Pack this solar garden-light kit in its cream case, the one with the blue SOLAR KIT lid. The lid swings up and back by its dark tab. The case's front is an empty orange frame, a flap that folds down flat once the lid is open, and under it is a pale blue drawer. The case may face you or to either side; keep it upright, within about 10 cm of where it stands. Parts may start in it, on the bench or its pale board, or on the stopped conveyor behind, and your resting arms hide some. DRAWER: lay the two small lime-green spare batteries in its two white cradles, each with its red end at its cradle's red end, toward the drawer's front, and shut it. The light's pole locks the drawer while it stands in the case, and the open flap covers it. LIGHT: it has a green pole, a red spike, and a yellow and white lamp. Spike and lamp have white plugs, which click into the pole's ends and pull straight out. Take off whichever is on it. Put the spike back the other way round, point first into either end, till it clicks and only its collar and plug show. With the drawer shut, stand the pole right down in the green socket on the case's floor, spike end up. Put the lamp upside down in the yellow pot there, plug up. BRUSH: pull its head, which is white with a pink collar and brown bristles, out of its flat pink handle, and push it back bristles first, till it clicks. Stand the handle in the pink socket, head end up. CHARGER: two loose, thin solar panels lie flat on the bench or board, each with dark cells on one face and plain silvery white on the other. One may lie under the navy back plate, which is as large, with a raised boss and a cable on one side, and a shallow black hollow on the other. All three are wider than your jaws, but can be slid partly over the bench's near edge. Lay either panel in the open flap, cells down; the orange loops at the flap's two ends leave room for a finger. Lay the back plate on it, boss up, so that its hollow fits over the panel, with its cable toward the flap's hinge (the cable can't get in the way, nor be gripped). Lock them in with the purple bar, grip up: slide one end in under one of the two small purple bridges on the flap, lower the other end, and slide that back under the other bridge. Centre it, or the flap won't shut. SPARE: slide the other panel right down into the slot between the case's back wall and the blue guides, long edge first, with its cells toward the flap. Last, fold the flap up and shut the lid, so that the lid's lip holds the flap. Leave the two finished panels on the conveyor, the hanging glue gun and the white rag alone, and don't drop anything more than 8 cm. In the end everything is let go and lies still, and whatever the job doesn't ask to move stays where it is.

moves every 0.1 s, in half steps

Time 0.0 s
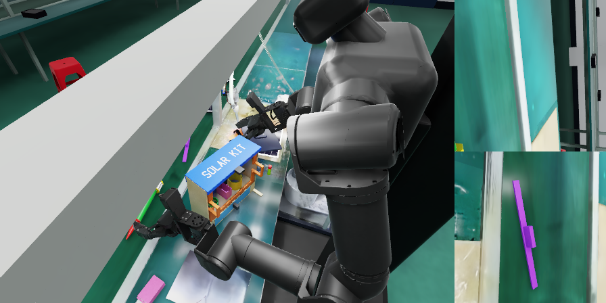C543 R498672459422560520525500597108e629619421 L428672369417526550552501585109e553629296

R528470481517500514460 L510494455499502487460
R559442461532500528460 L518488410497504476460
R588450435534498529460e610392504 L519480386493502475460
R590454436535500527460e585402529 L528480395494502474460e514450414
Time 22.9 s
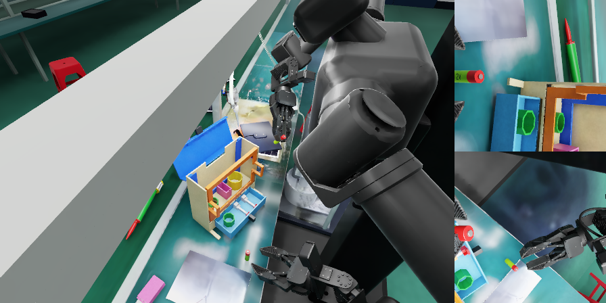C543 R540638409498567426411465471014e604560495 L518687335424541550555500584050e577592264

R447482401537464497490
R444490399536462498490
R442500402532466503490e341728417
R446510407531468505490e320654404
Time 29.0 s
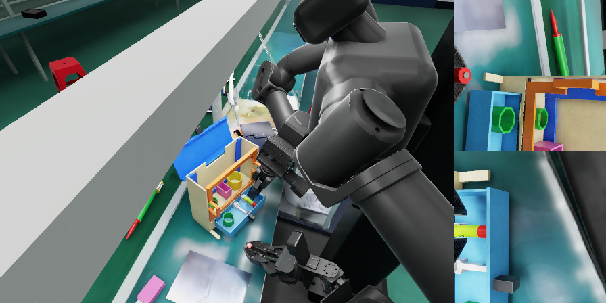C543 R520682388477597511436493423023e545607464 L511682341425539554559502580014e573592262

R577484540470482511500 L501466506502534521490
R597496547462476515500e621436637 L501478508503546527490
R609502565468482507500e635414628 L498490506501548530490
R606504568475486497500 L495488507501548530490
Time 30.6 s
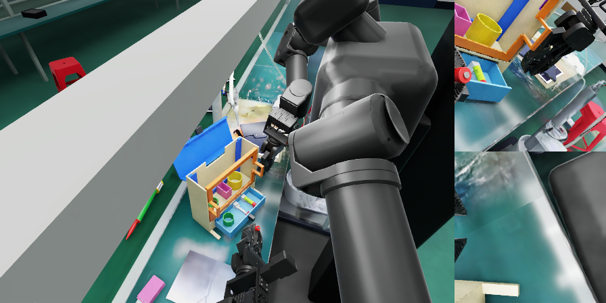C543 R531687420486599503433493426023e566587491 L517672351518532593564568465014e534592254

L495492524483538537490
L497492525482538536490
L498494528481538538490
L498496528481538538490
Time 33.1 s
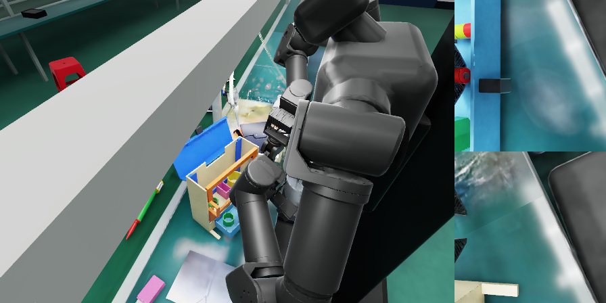C543 R531687420486599503433493426023e566587491 L510689380477595520433499426014e522624288

L507514497
L499508502
L495504504
L495502504505500506490
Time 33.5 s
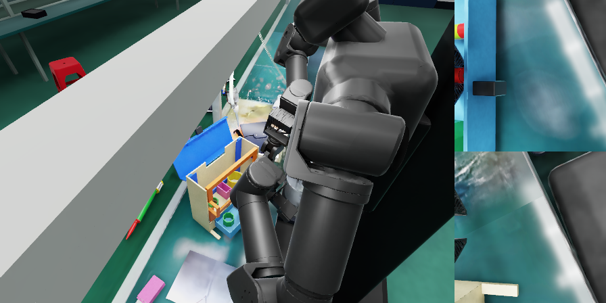C543 R531687420486599503433493426023e566587491 L510691381476595521433499426014e523624287

L496502502511500513490
L507504497512500511490
L510504497512500511490
L508502496505500506490
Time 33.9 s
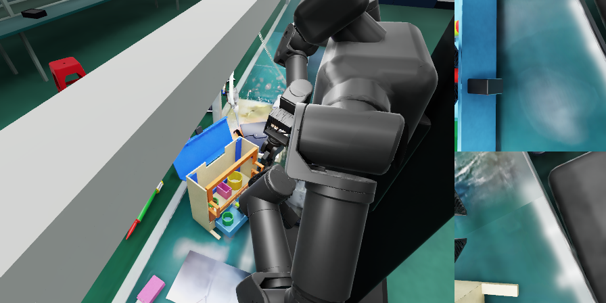C543 R531687420486599503433493426023e566587491 L509691381468590528433499425014e526622282

L510502497
hold
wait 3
L500500500500500500514
L500500500500500500510
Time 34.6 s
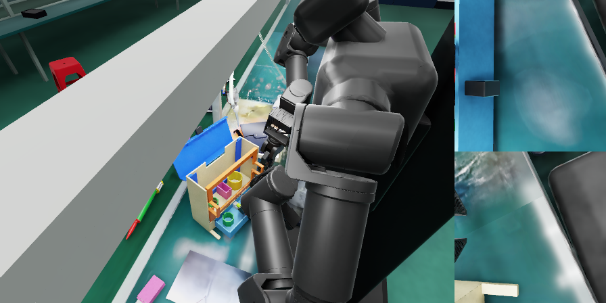C543 R531687420486599503433493426023e566587491 L510691381467590528433499425018e526622282

L500500500500500500507
hold
hold
hold
hold
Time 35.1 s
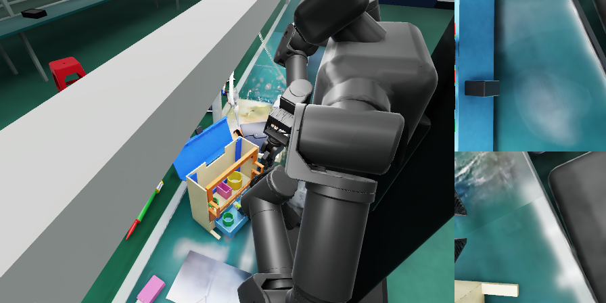C543 R531687420486599503433493426023e565586491 L510691381467590528433499425022e526622281

R500454510511490495477 L500472500
R498408520521482491477 L500444500
R484382516520476492486 L500432490508496503500
R481380516522474493500 L505436476511492505500
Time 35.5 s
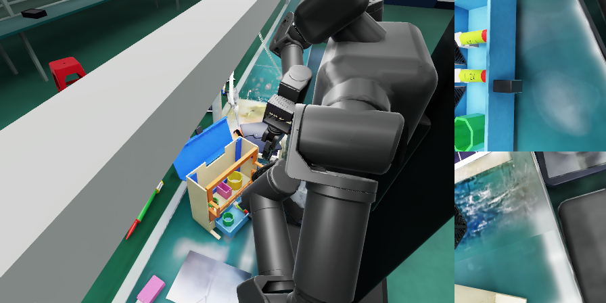C543 R533670424494598517443510418000e560579492 L511681379466589530435501424022e527619278

R478398514518480496500 L523456457509492504477
R477416505512484496500 L529470452510492507477
R479422505511486498500 L535478447510492507485
R475424497510488500500 L547506458508506506500
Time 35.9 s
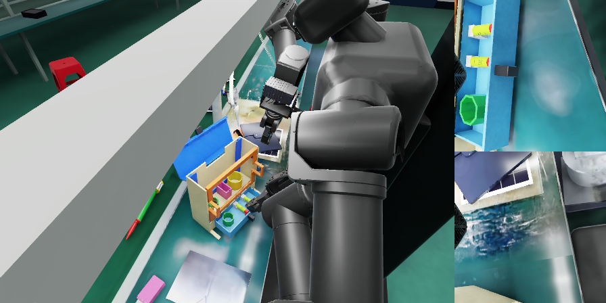C543 R530653426496596526453521415000e553569492 L515675371459584535438503421000e531609266

R473426493507490500500 L553532467504520505500
R471430489504492501500e460436487 L551542470501520506500
R467434484502494501500e459428481 L534552480504520508500
R457432482502496504500 L525564486506522509500
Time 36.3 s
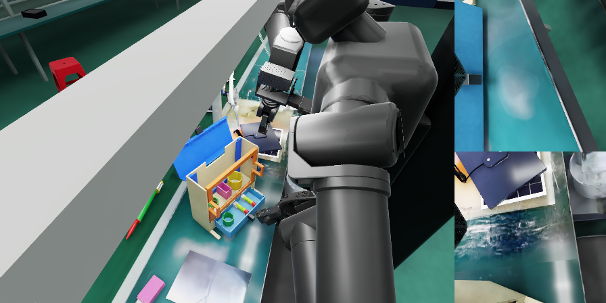C543 R526640424498596529457525413000e546558489 L523683367459579545427502432000e532603260

R458434480500496503500 L517568483504522512500
R457440474498498503500 L512542486501512506500
R453442469495502504500e476440478 L506516492
R454444468493502503500e479432475
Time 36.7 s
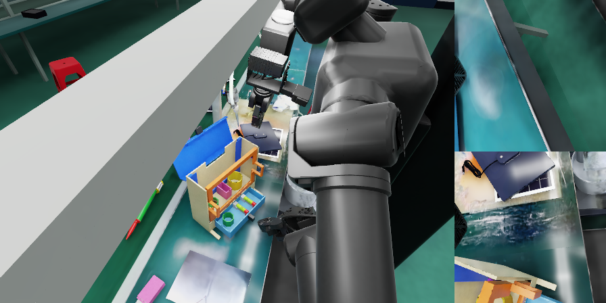C543 R520630419499596527457524413000e541551486 L524690365460577549422500437000e532602259

R463460483498502506500
R465464477495502507500
R463460466492504501500e486456478
R452452461490506503500e485446472
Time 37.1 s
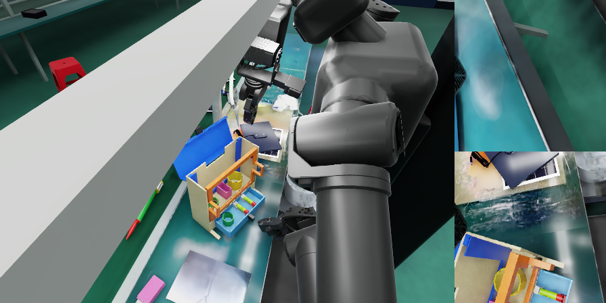C543 R512621413498597522454519413000e538542481 L525690365460577549422500437000e532602259

R463466479497502505500
R465474473492502504500
R460472459487506501500
R450466452486508502500e482472473
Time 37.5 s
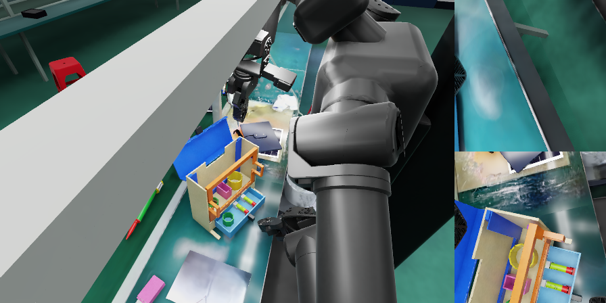C543 R504615406497599516451513414000e535538478 L524690365460577549422500437000e532602259

R470480469492504501500e492466480
R466484471492506504500
R458486458486510502500
R450484450484510501500
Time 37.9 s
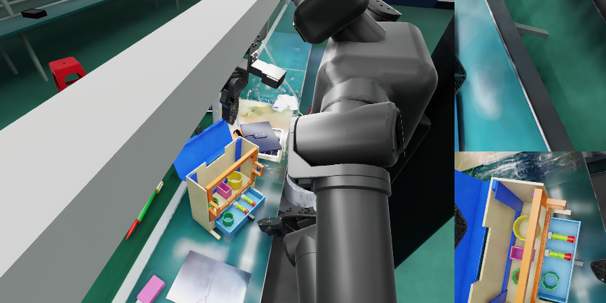C543 R496611398496600508446505416000e532536474 L524690365460577549422500437000e532602259

R455502449483510500500
R458520448481512499500
R478546465485510497500
R493564478489506495500
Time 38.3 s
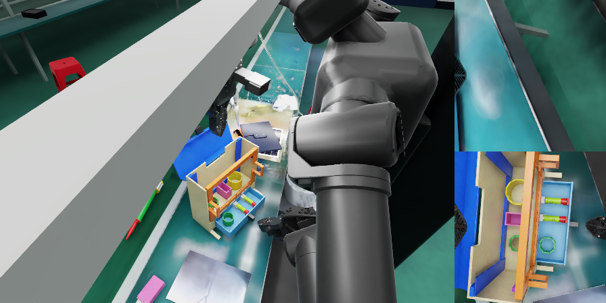C543 R489617390497600497440496420000e528541471 L524690365460577549422500437000e532602259

R503556490495504494500
R506558495495504494500
R510566497496502495500
R516576502496502492500
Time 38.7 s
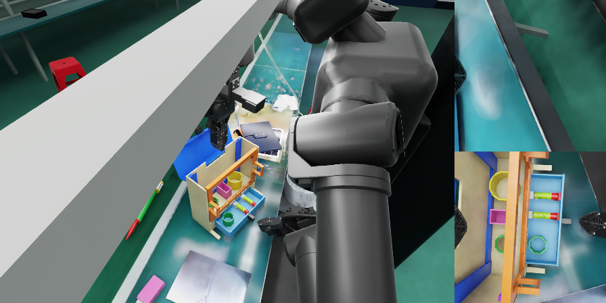C543 R490627389500600494438496421000e526547471 L524690365460577549422500437000e532602259

R510550500496502495500
R512550501498502496500
R508560499496502495500
R517576500496504492500e499554502
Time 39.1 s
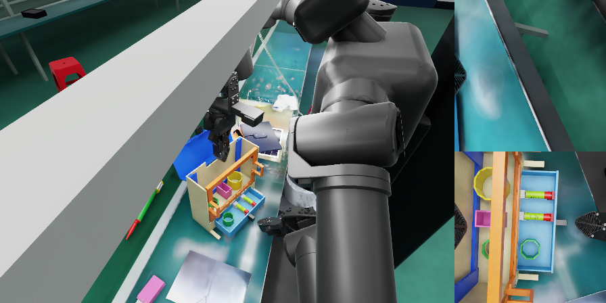C543 R492641389503600492437496423000e526554471 L524690365460577549422500437000e532602259

R510550500e500540503
R514550498496502495500
R508562499496502495500
R516576502497502493500
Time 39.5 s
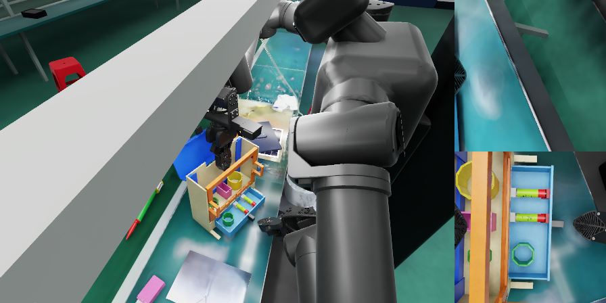C543 R494652389506599489435496424000e525562471 L524690365460577549422500437000e532602259

R510546500
R510540497
R505544493498500499500
R511550495
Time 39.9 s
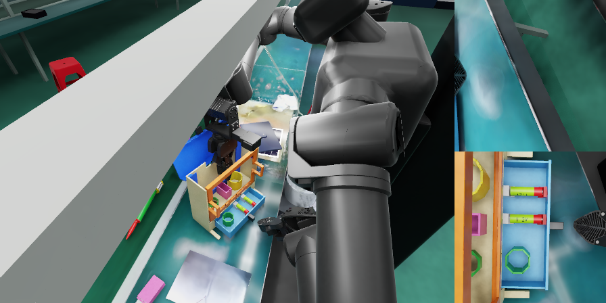C543 R495662388507599489435496424000e525567470 L524690365460577549422500437000e532602259

R507532497e504528498
R505524496e503524500
R503524495
R502522497
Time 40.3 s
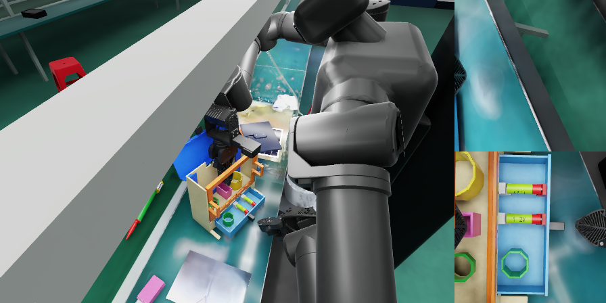C543 R495667388508599489435497424000e525571469 L524690365460577549422500437000e532602259

R504518498
R502516497
R502516497
R502516497
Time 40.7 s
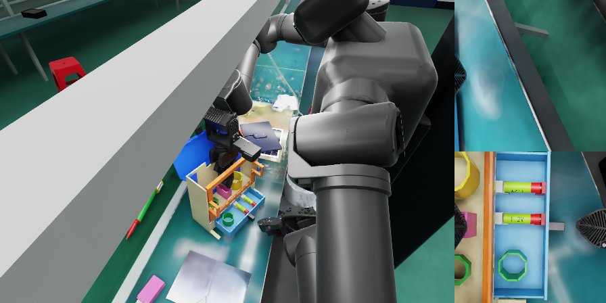C543 R496670387508599489435497424000e525573468 L524690365460577549422500437000e532602259

R502514497
R502508497
R501504498
hold
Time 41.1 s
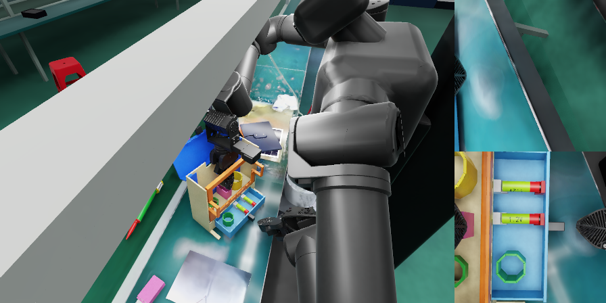C543 R496672387508599489435497424000e525573468 L524690365460577549422500437000e532602259

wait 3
R501504498
R501510498
R501514498
R500514500
